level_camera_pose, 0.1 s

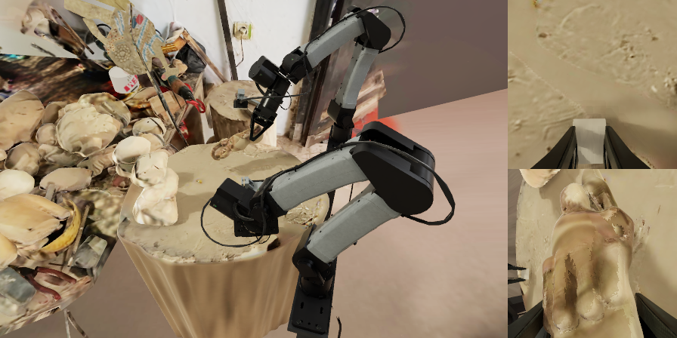R 1 540 856, -46 73 -51, -6 55 83, 58. L 7 634 590, -1 76 65, 100 -4 6, 22. Camera 662, 0 61 79, 100 -1 0
R500635464454573449494555583058 L502658398499576565600496506022

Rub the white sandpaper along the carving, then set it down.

R501634462463572441499564577018 L501660397497578563600498506000
